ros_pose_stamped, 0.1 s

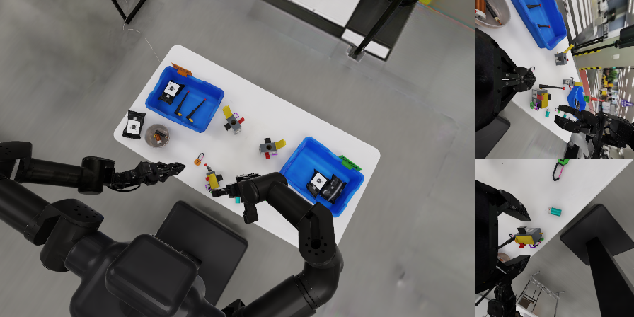R 299 5 111, -24 45 -86, -68 55 48, 89. L 287 201 126, 65 -54 -54, -64 -77 1, 0. Camera 292 -82 1152, 15 9 -98, 52 -85 0
right_pose: {position: {x: 0.2989, y: 0.0054, z: 0.1107}, orientation: {x: 0.394, y: -0.880, z: -0.263, w: 0.019}}
right_gripper: {position: 0.0894}
left_pose: {position: {x: 0.2872, y: 0.2012, z: 0.1261}, orientation: {x: 0.828, y: -0.295, z: 0.448, w: 0.164}}
left_gripper: {position: 0.0000}

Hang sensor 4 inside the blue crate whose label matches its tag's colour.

right_pose: {position: {x: 0.3078, y: 0.0259, z: 0.1167}, orientation: {x: 0.410, y: -0.893, z: -0.185, w: 0.011}}
right_gripper: {position: 0.0899}
left_pose: {position: {x: 0.2889, y: 0.2001, z: 0.1280}, orientation: {x: 0.826, y: -0.295, z: 0.452, w: 0.165}}
